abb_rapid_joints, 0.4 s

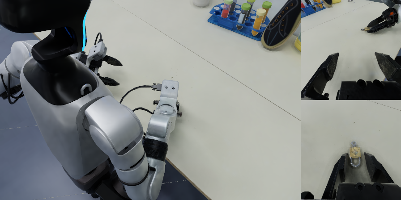R joints -6 -18 21 -32 12 57 9, 275 -42 9, 65 48 -59, 59 -81 0, 35. L joints 24 38 12 -36 -22 22 -43, 210 139 57, 61 -65 -44, -74 -68 -2, 82. Camera -121 -357 669, 43 44 -79, 71 -70 0
T_ROB_R: MoveAbsJ [-6.5,-18.1,21.3,-32.0,12.5,57.4,8.8], vmax, fine, tool0;
T_ROB_R: g_MoveTo 34.8;
T_ROB_L: MoveAbsJ [24.0,38.2,12.4,-36.2,-22.0,22.1,-43.3], vmax, fine, tool0;
T_ROB_L: g_MoveTo 82.4;

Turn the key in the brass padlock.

T_ROB_R: MoveAbsJ [-6.7,-17.8,21.4,-32.4,12.4,58.6,8.5], vmax, fine, tool0;
T_ROB_R: g_MoveTo 0.0;
